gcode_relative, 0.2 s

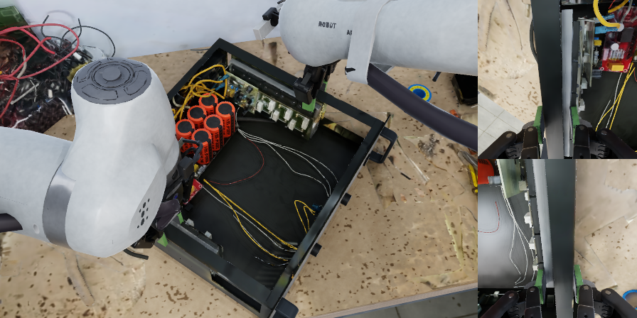R 672 -201 108, -7 -1 -100, 71 -70 -4, 36. L 462 94 121, -3 1 -100, 72 -69 -3, 34. Camera 204 30 771, 48 -9 -87, -19 -98 0

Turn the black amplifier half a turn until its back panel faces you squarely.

T1 G91 G1 X1.1 Y1.6 Z0.7 A0.0 B-0.1 C0.8 S0.0
T2 G91 G1 X-1.9 Y-1.4 Z0.6 A0.0 B-0.1 C0.6 S0.0
